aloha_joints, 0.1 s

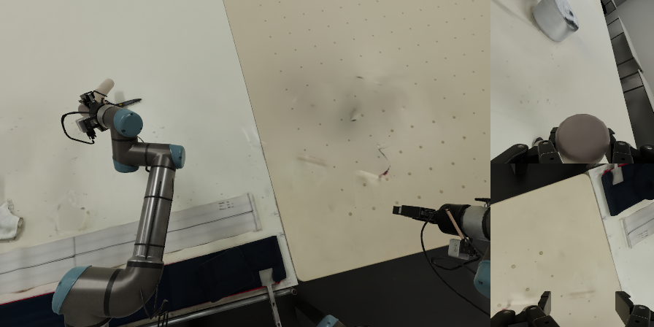R joints 41 -101 97 -84 -65 -29, 447 -493 372, 30 30 -91, 29 88 38, 75. L joints 76 -27 31 -131 -40 72, 1005 446 258, 56 65 -51, 64 5 76, 51. Camera 424 -1 1175, 29 -8 -95, -18 -98 3
[1.327, -0.473, 0.545, -2.287, -0.699, 1.251, 0.58, 0.716, -1.764, 1.692, -1.468, -1.141, -0.505, 0.85]

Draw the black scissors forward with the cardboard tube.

[1.348, -0.442, 0.463, -2.219, -0.703, 1.265, 0.12, 0.716, -1.764, 1.692, -1.468, -1.141, -0.505, 0.84]
